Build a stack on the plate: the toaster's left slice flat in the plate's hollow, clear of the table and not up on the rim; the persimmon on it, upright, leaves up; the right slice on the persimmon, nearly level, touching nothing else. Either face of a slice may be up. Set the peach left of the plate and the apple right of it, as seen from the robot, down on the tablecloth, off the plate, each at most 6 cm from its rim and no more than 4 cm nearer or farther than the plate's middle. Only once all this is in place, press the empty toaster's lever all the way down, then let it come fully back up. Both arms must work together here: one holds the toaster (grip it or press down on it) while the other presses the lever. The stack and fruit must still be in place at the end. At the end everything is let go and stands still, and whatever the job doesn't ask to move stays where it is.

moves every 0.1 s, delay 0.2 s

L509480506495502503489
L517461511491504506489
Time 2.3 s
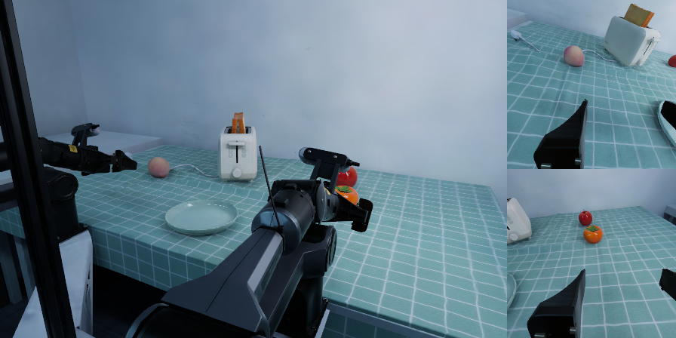C517 R537567404542541581586509450100 L408567469549540578587478456100

L530448519488505508483
L539449523488506509488
L541465523489504510482
L537477523492500510488
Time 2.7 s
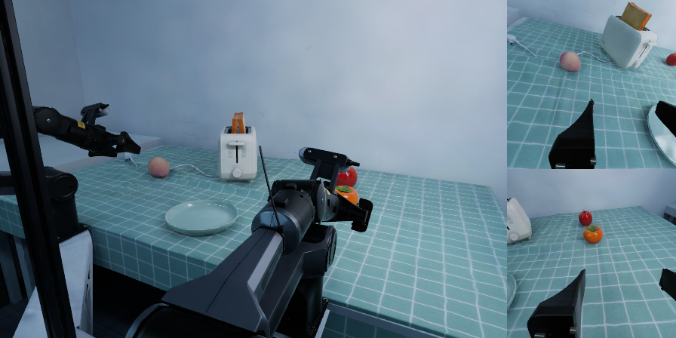C517 R537567404542541581586509450100 L414555473550550571587478455082

L534483523494498510494
L522490515496498507500
L524494516497498507489
L528496519497497508489
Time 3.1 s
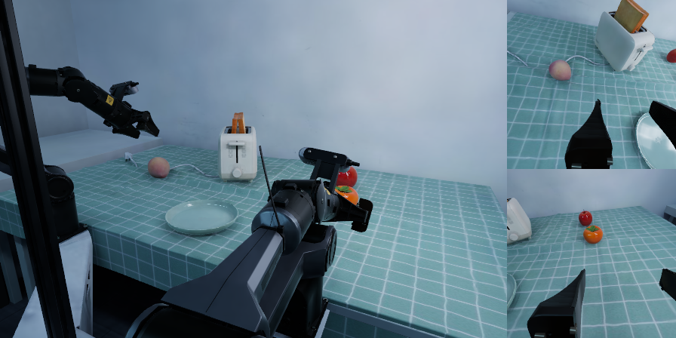C517 R537567404542541581586509450100 L427545481545562564588483455067

L535495523497496508494
L525496516499497506500
L525499516500496506478
L528501519501494506479
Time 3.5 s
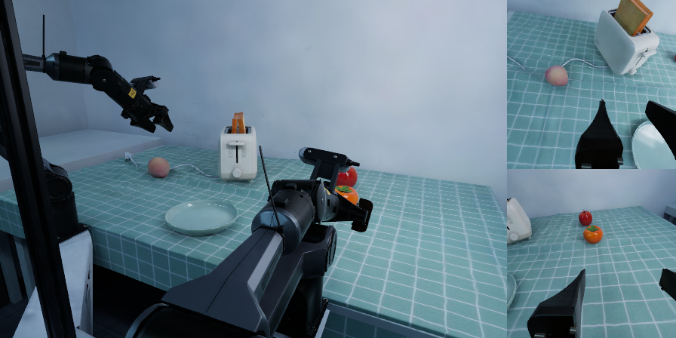C517 R537567404542541581586509450100 L435544487538567563590488459057

L534499524502492506489
L524500517502494505500
L524501518504494504500
L528502520505492504500
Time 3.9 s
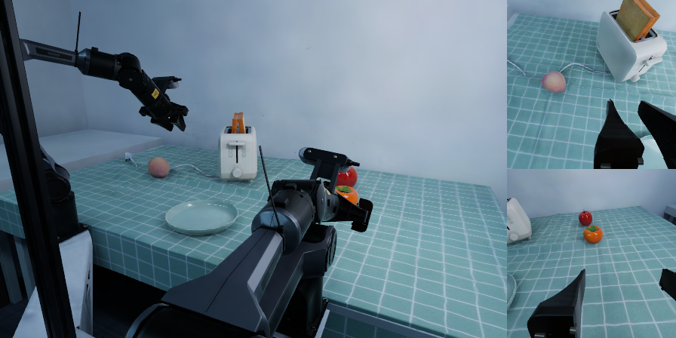C517 R537567404542541581586509450100 L445544494529569566593495465036

L534503525506491504500
L524502517504493503500
L524503518506493502500
L527504521507491502500
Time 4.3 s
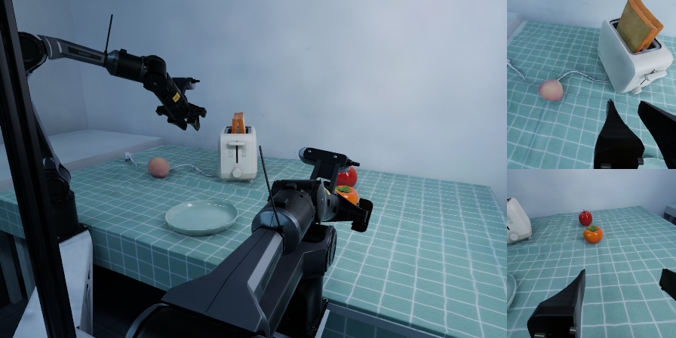C517 R537567404542541581586509450100 L453545500522568570596499471036

L533505526509490502500
L534505528511489500500
L533505528512488499500
L530505527512489498500
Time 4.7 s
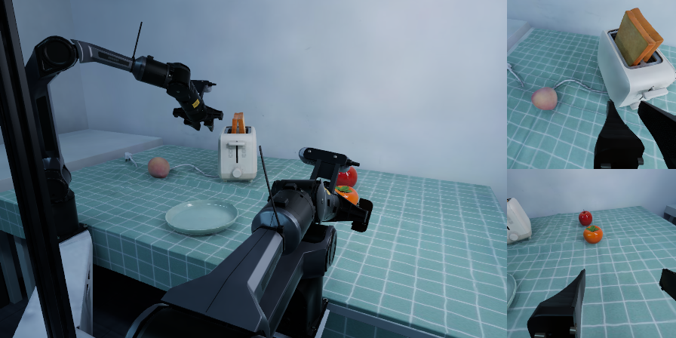C517 R537567404542541581586509450100 L464548509513562577598502481036

L520502518509492499500
L516501515508493498500
L514500515508494498500
L514501515508494498500
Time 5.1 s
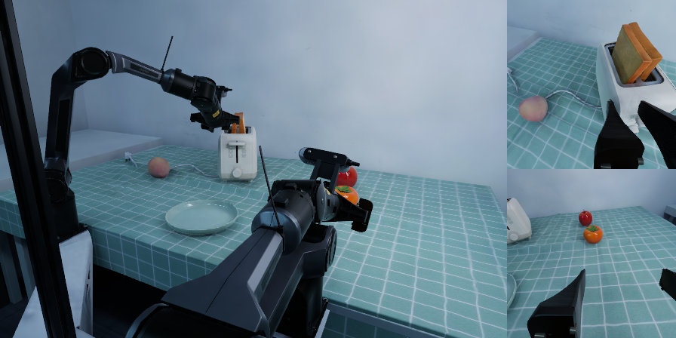C517 R537567404542541581586509450100 L472550516506554584600502491036

L512501513508495498500
L510501511507495499500
L508500508506496499500
L505499505504497500500
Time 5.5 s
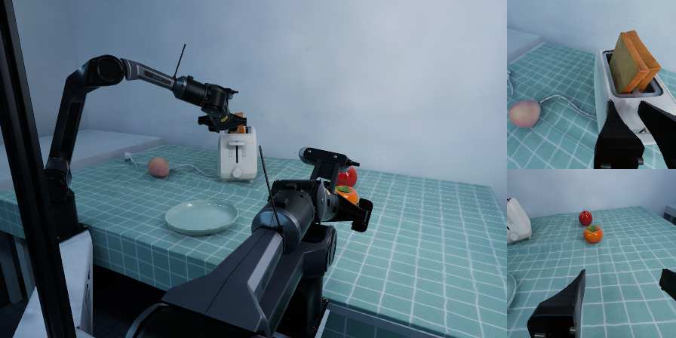C517 R537567404542541581586509450100 L475551521503548588600500496036

L504498504504498499500
L505498505504497499500
L505499506504497499500
L505499507505497499500
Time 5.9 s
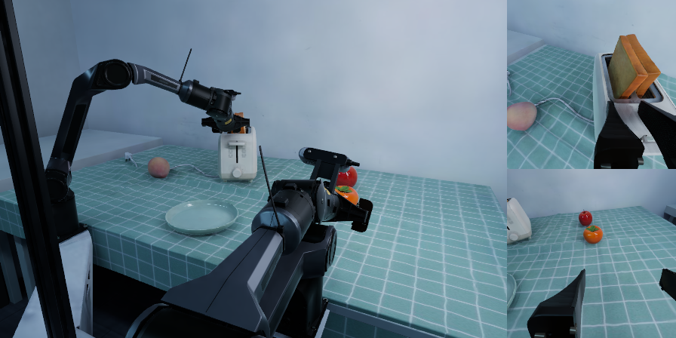C517 R537567404542541581586509450100 L477551523502545589600499499036

L503499505504497500500
L501498503503498500500
L499498502
L499498501
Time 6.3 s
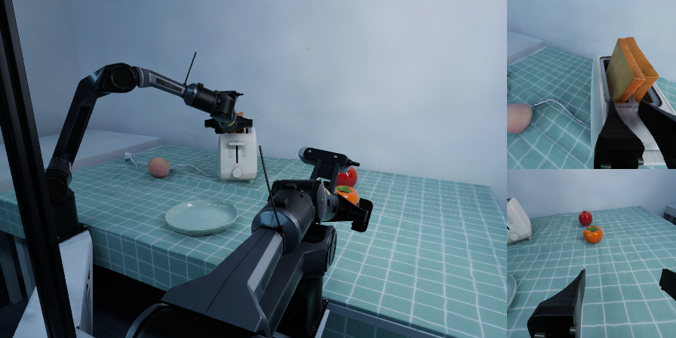C517 R537567404542541581586509450100 L479552525500543590600498501036

L499498501
L499498501
hold
hold
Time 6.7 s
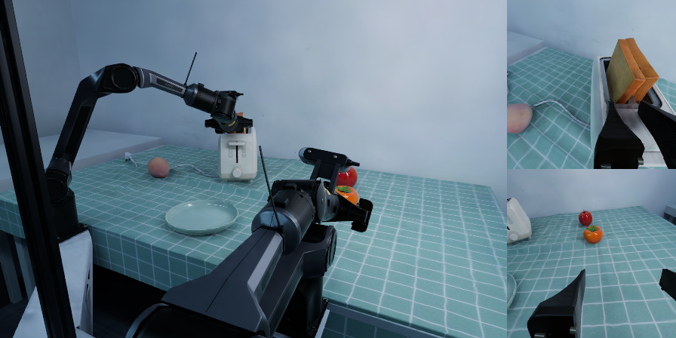C517 R537567404542541581586509450100 L479552525500542591600498501036

hold
hold
hold
L504501502
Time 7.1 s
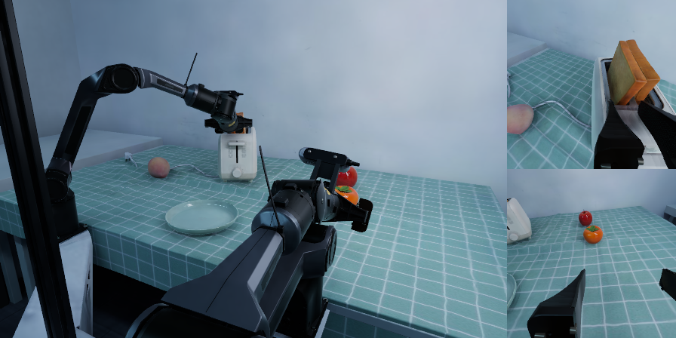C517 R537567404542541581586509450100 L478551525499541591600498502036

L507502505
L507502508
L505502510
L501502512
L500502513
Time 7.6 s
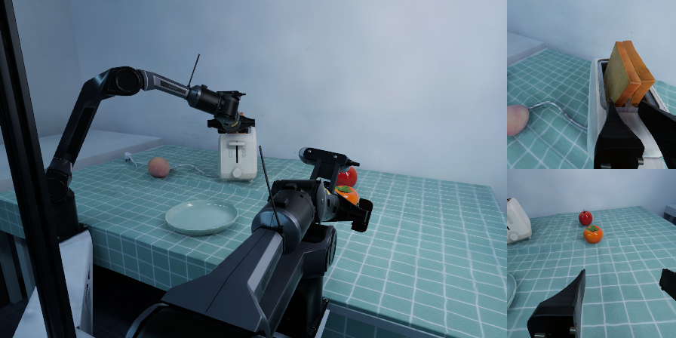C517 R537567404542541581586509450100 L481551526500540591600497502036

L499502511
L499502509
L500502505
L500502504
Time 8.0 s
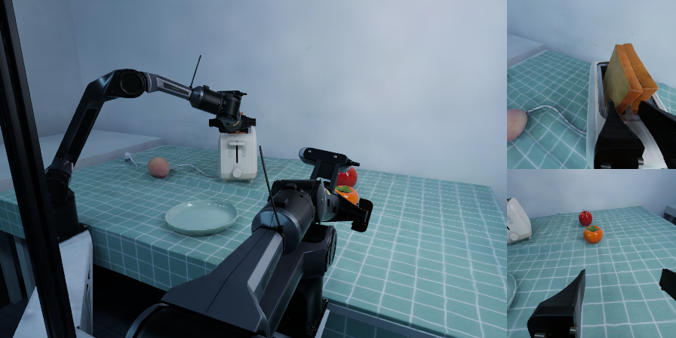C517 R537567404542541581586509450100 L481551529499540592600498502036

L495503503
L490503503
L487503505
L487500507
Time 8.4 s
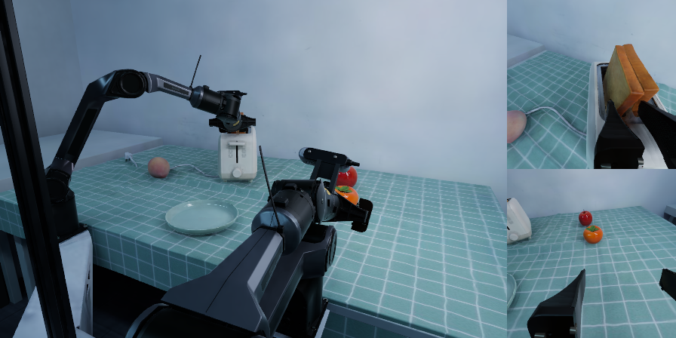C517 R537567404542541581586509450100 L481552530499540591600498502036

L491497510
L495497511
L500497509500501499495
L504497507500501499495
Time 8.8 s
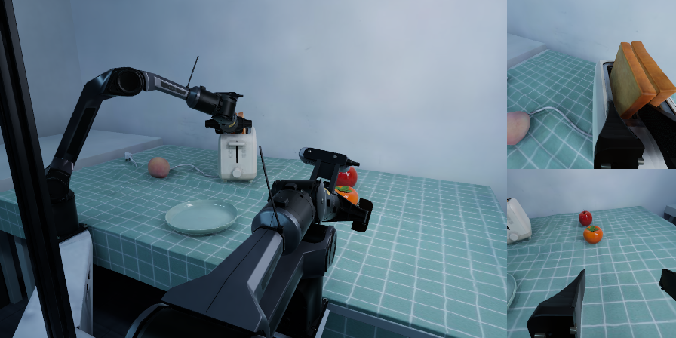C517 R537567404542541581586509450100 L478553532499541591600499502036

L506497505500501500490
L505500504499501500490
L502502502499501501490
L500503501499501501490
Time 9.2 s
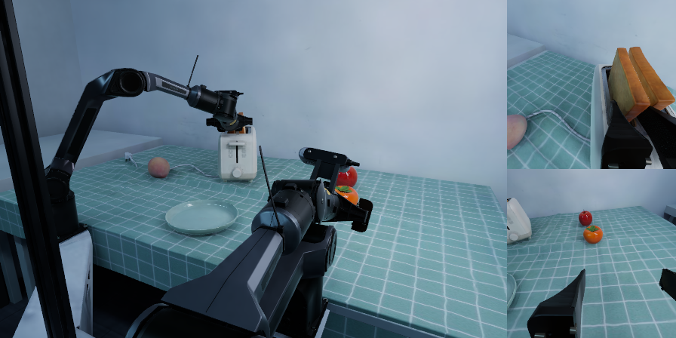C517 R537567404542541581586509450100 L479551533499540592600497502026

L499503501499501500490
L499503501499500500492
L499503501499500501493
L499503501499501501493
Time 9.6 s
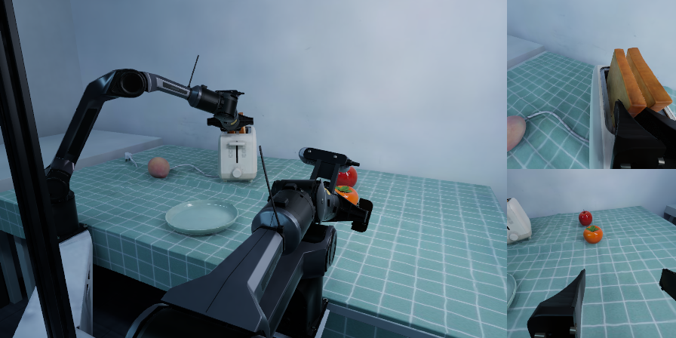C517 R537567404542541581586509450100 L479551534499540592600497502015

L499502501499501500494
L499502501499500500495
L499502500499500500505
L499484500
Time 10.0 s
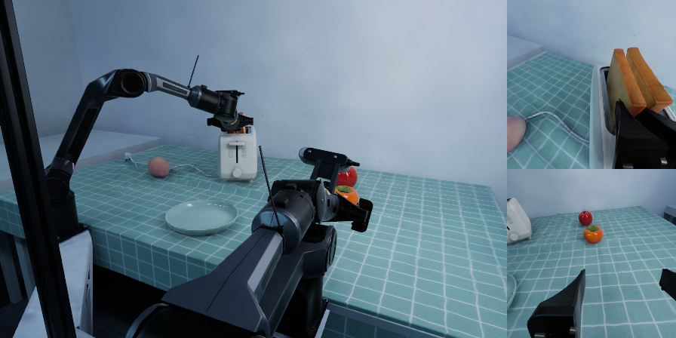C517 R537567404542541581586509450100 L479551534500540592600498501012

L499466500
L498450499
L496438499
L495436496503500499505
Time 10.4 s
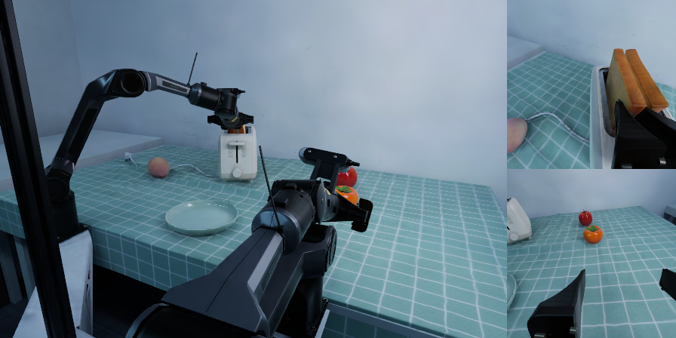C517 R537567404542541581586509450100 L480547534501542591600499500014

L495438492505502499500
L496444484508506498500
L497447478511510497500
L500455474508513494500
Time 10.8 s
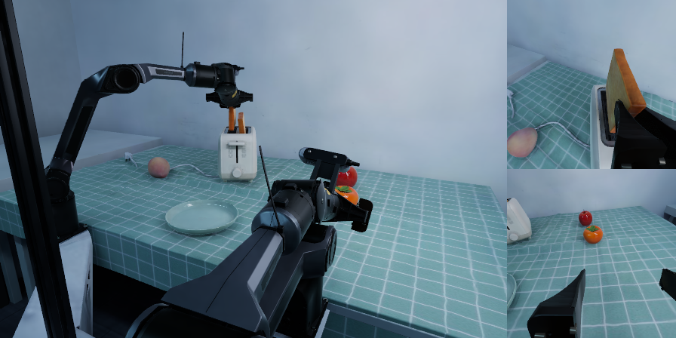C517 R537567404542541581586509450100 L478529533502539592600499498014

L502461474504514490500
L502473475497513486500
L501481476491513483500
L500491475487512482500
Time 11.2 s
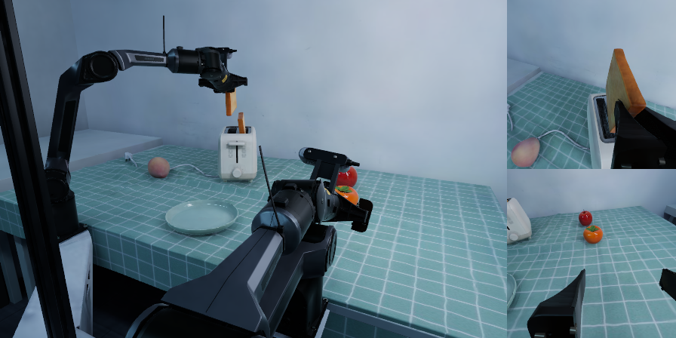C517 R537567404542541581586509450100 L477517526517534593599492485014

L499496475485512482500
L497499476485511482500
L497501475485511482500
L497503473485510482500
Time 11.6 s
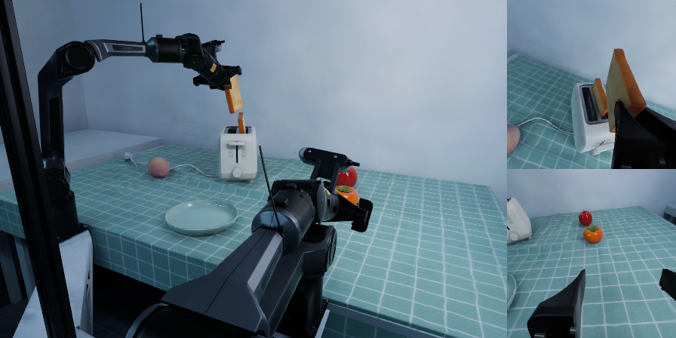C517 R537567404542541581586509450100 L477517519533542584593473477014

L497504472485510481500
L497505472485508481500
L497506472486507481500
L497507471486506481500
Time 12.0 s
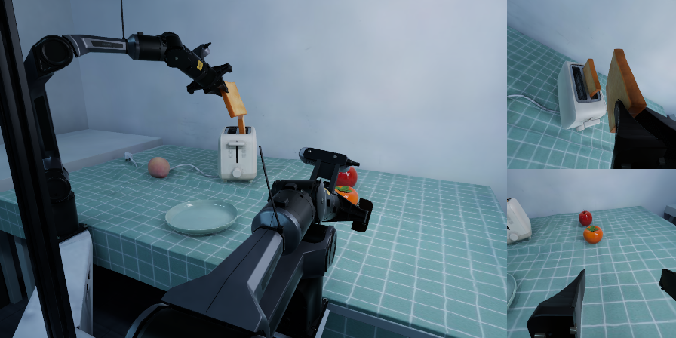C517 R537567404542541581586509450100 L475521510551549570582448476014

L496508471487505480500
L496509471487504480500
L495509470488502480500
L495511469488501480500
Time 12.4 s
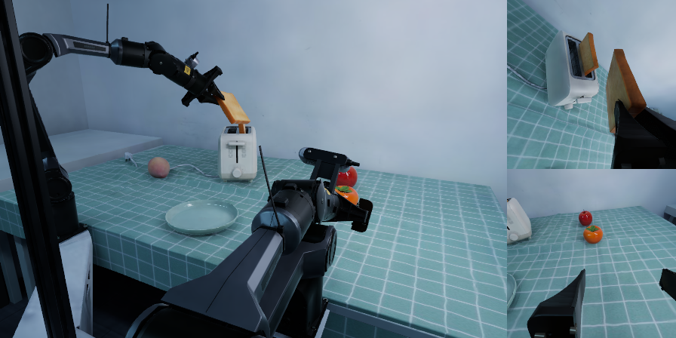C517 R537567404542541581586509450100 L473527500564549560570430483014

L494512467488501479500
L495514465487501479500
L496515463486502480500
L496516463485502481500
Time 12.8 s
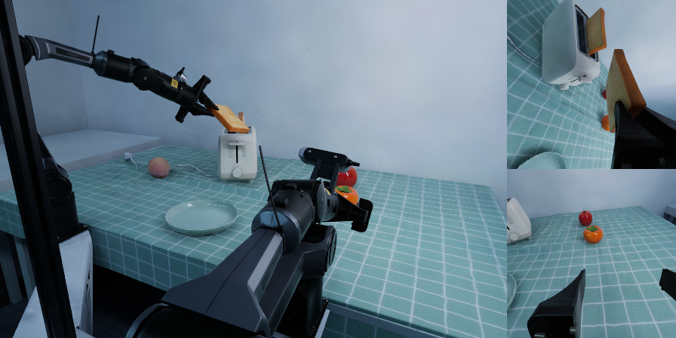C517 R537567404542541581586509450100 L469534491572544554555417494014

L496517463485503481500
L496517463484502481500
L496517463483503482500
L496518464483502484500
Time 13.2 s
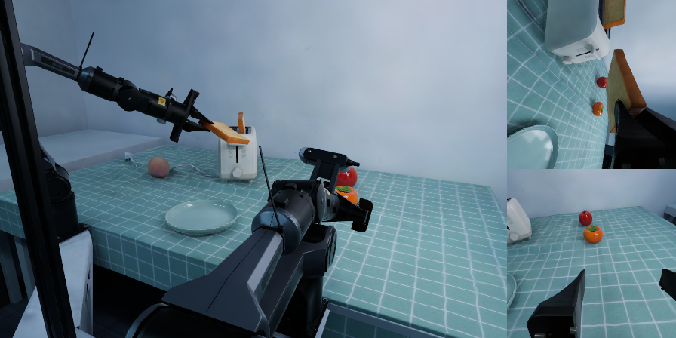C517 R537567404542541581586509450100 L467543480580539546540409509014

L495519465482501484500
L497512473487501488500
L496512474488499490500
L496514472489499491500
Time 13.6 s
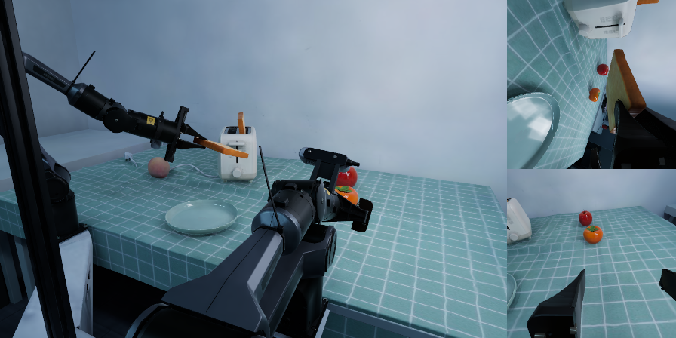C517 R537567404542541581586509450100 L464552469585536538527407526014

L495519470489499492500
L494522472491498494500
L494526472493499498500
L494527472495498500500
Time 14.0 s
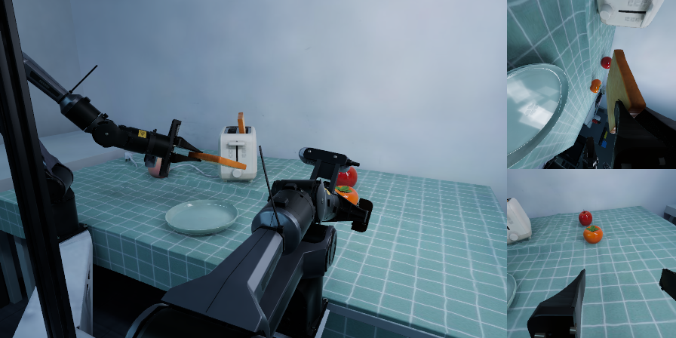C517 R537567404542541581586509450100 L462559460587534535520410538014

L495520480497499500500
L496518484501499501500
L497516484503500502500
L497516484504500503500
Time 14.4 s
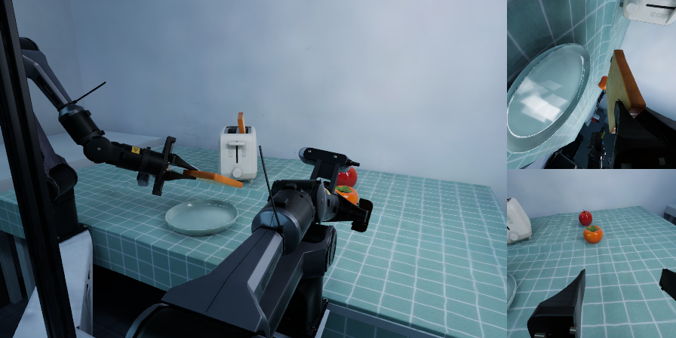C517 R537567404542541581586509450100 L460568452586537534521412544014

L497514488504499503500
L497512490504499502500
L498510492503500502500
L499506494
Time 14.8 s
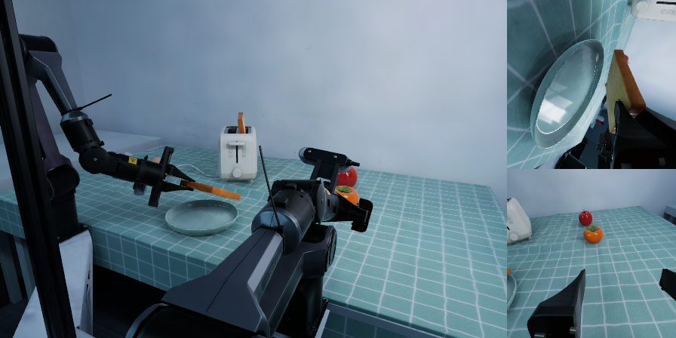C517 R537567404542541581586509450100 L460573448585540535524412542014

L499505495502500501500
L499505494503500501500
L499506495503500501500
L499506495504500502500
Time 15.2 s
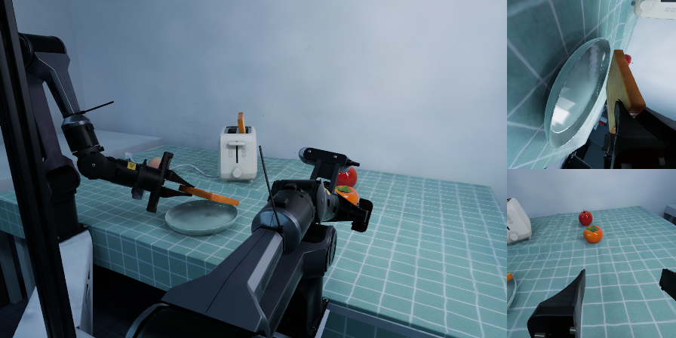C517 R537567404542541581586509450100 L459575446584541536526412540014

L499506495503501502500
L499504496
L500501497
L501500498
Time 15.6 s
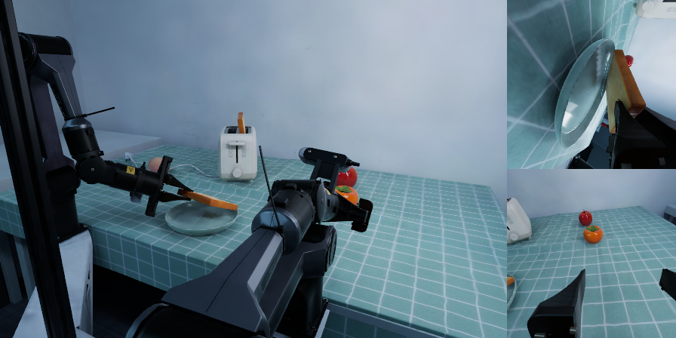C517 R537567404542541581586509450100 L458577445583542538528412538014

L501500498
hold
L501499498
hold
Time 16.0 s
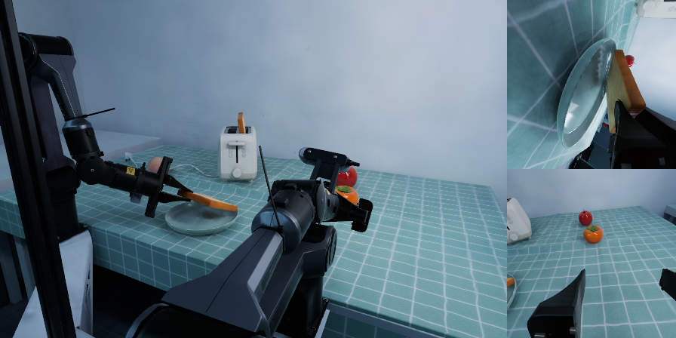C517 R537567404542541581586509450100 L458578445583542537528412538014

hold
hold
hold
hold
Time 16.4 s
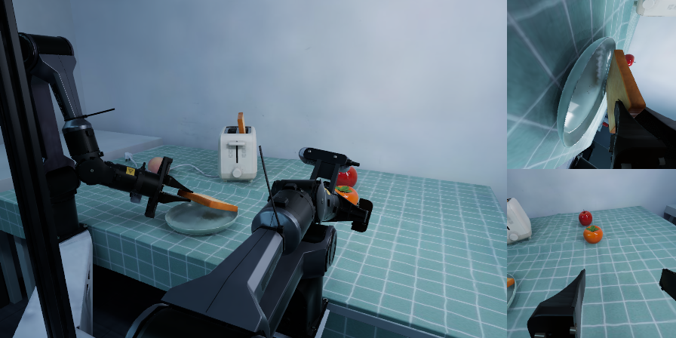C517 R537567404542541581586509450100 L459577444583542537528411537014

L498502499
L497504498
L495506498
L494507499
L494506499
L495504500499499499500
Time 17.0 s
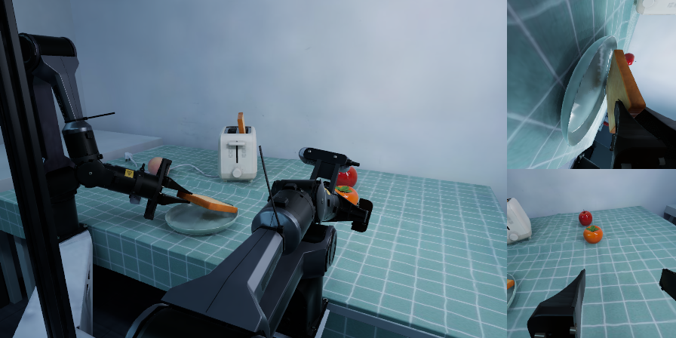C517 R537567404542541581586509450100 L458578443583541537528411535014

L497504500498499501514
L498505501496499502510
L498507501495499504527
L499508500494499504520
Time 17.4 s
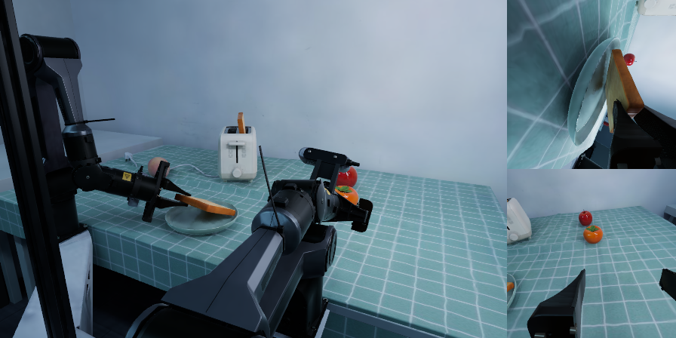C517 R537567404542541581586509450100 L457580443583541537529411536025

L500507499493500505511
L501505497492501505500
L500505495490501506500
L498505492489501508500
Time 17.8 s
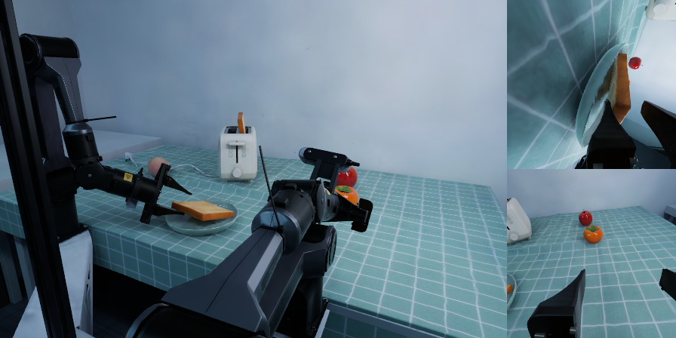C517 R537567404542541581586509450100 L456582444580547536532414540044

L495505489488501509500
L493504488488501509500
L494499488489502506500
L496492489490504503500
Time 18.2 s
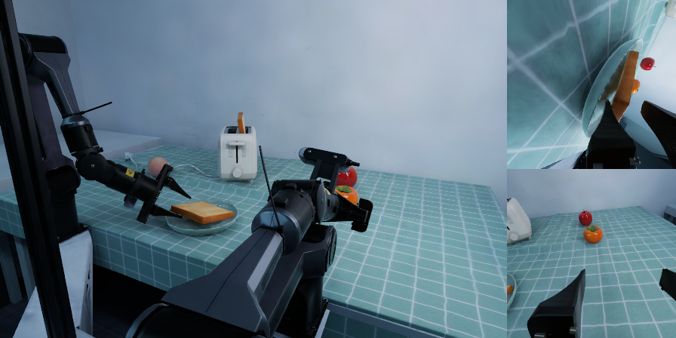C517 R537567404542541581586509450100 L455584441576558528540423550045

L505479497492507498500
L513469504495509495500
L518464512501509496500
L519464517504508498500
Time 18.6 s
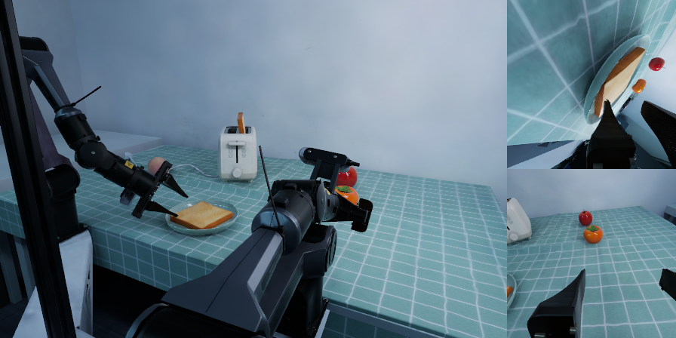C517 R537567404542541581586509450100 L454581440576561521543428555045

L518466521507506500500
L517469524508505503500
L516470527509504504500
L516470530510504505500
